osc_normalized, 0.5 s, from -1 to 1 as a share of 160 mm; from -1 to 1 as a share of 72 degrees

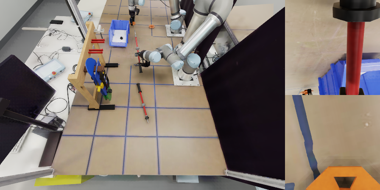R 569 -463 28, -2 1 -100, 22 97 0, 74. L 475 258 172, 41 -72 -56, 91 36 22, 13. Camera 453 1085 914, -2 -47 -88, -100 -1 3

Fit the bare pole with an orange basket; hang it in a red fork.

[0.000, 0.002, 0.057, 0.000, 0.000, 0.000, 0.22, 0.000, 0.000, 0.000, 0.000, 0.000, 0.000, 0.99]
